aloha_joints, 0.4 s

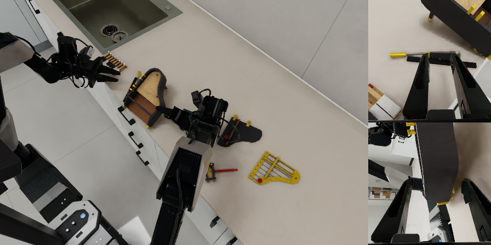R joints 19 135 -98 16 70 20, 406 -34 56, -9 97 -23, 36 -19 -92, 57. L joints 3 114 -42 -53 -58 18, 415 204 58, 51 -84 -18, -85 -52 1, 27. Camera 96 -385 750, 40 33 -85, 63 -77 -1
[0.044, 1.989, -0.739, -0.932, -1.015, 0.319, 0.25, 0.331, 2.352, -1.719, 0.276, 1.226, 0.341, 0.54]

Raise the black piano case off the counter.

[0.044, 1.989, -0.739, -0.932, -1.015, 0.319, 0.25, 0.356, 2.363, -1.703, 0.193, 1.204, 0.404, 0.54]
